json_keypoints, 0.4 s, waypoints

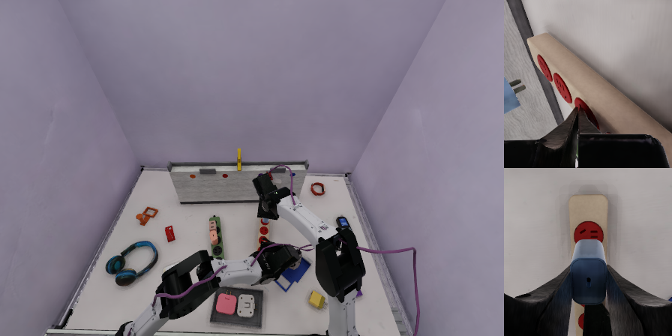R 430 -101 107, 51 -3 -86, -12 -99 -4, 28. L 351 -98 41, 80 -14 -58, -57 12 -81, 0. Camera -46 -24 880, 69 -1 -72, 1 -100 3
{"right": {"points": [368.8, -97.6, 210.0, 432.7, -77.3, 107.7, 427.0, -124.5, 105.9]}, "left": {"points": [254.7, -81.3, 110.7, 345.3, -96.9, 32.8, 356.6, -99.3, 49.1]}}

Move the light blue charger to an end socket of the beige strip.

{"right": {"points": [384.3, -100.3, 191.2, 440.0, -96.3, 84.5, 437.7, -116.2, 84.4]}, "left": {"points": [233.6, -71.3, 134.6, 321.4, -87.7, 53.9, 333.6, -88.5, 69.8]}}
